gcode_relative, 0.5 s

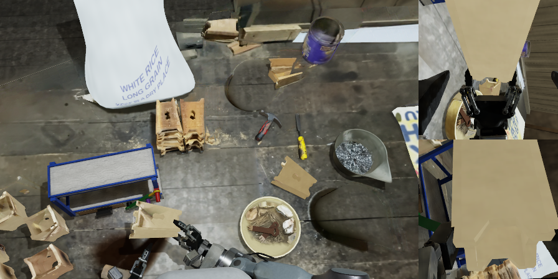R 324 111 264, 58 81 6, 28 -27 92, 67. L 236 173 319, 85 -37 -37, 28 -27 92, 95. Camera 68 -4 1494, 43 -3 -90, -5 -100 1

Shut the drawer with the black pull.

T1 G91 G1 X-0.1 Y0.0 Z-0.2 A0.0 B0.0 C0.0 S47.6
T2 G91 G1 X0.0 Y0.0 Z0.0 A0.0 B0.0 C0.0 S95.6
